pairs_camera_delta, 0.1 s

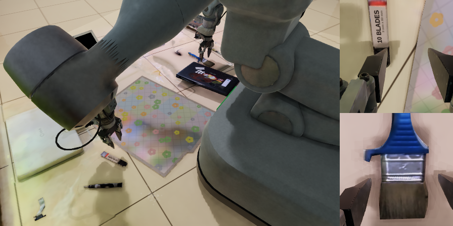R 214 -335 1358, 1 70 71, 69 -52 50, 68. L -205 115 851, 4 65 76, 48 -68 55, 40. Camera 775, 0 -70 -72

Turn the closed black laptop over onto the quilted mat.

R: position x=-2 y=-14 z=-13 rotation rx=+0.2 ry=-0.3 rz=-0.3 grip=+1 | L: position x=+47 y=-38 z=+25 rotation rx=+8.0 ry=+4.3 rz=-2.8 grip=+8
